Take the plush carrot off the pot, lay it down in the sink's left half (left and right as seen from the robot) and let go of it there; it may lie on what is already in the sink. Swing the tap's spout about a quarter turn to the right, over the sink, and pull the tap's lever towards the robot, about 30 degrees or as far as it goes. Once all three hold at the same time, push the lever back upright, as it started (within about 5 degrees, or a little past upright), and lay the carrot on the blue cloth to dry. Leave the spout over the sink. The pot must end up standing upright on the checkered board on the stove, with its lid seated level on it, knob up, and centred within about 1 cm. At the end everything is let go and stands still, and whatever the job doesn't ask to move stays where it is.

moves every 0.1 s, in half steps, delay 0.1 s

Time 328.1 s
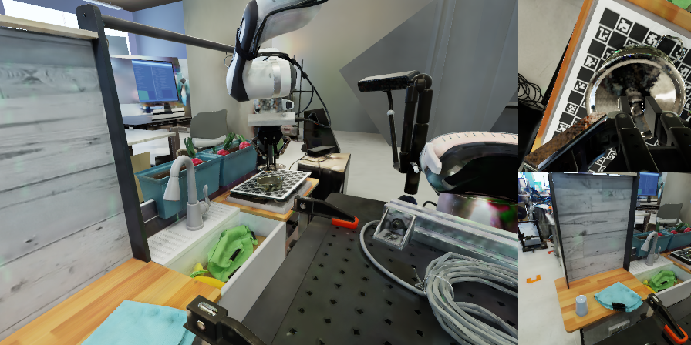C518 R509562457506600507400506504017e533447347

R486510502
R489508502
R492506501
R494504501
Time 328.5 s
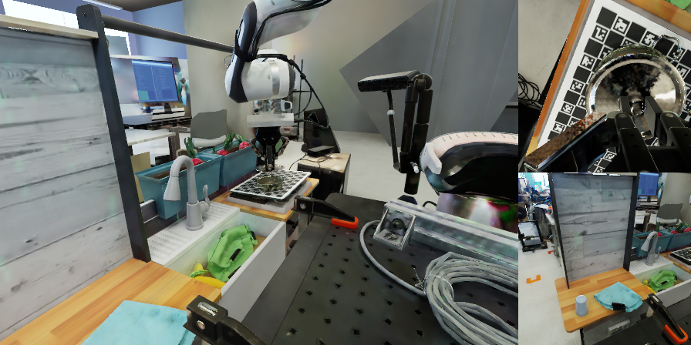C518 R508563457506600507400506503017e533448347

R496502499
hold
hold
hold
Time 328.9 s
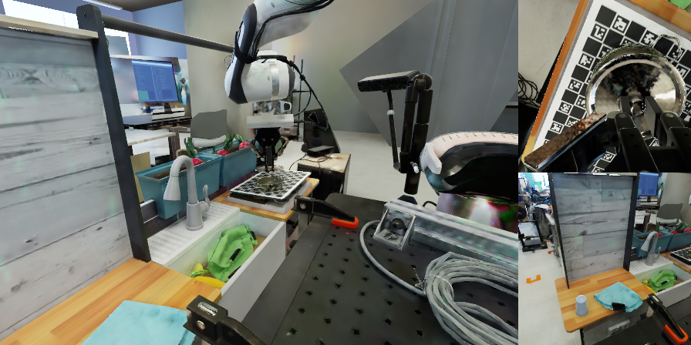C518 R508563457506600507400506502017e533449347

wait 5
R500514500
R502528501
R502532501
R502538504
